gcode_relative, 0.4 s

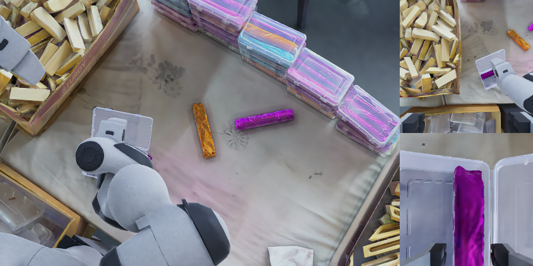R 308 357 42, 24 9 -97, 90 35 25, 42. L 299 529 481, 1 0 -100, -2 -100 0, 78. Camera 168 -11 1355, 23 15 -96, 54 -84 0

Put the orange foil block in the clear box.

T1 G91 G1 X8.8 Y-8.0 Z73.5 A0.1 B0.5 C-2.9 S77.5
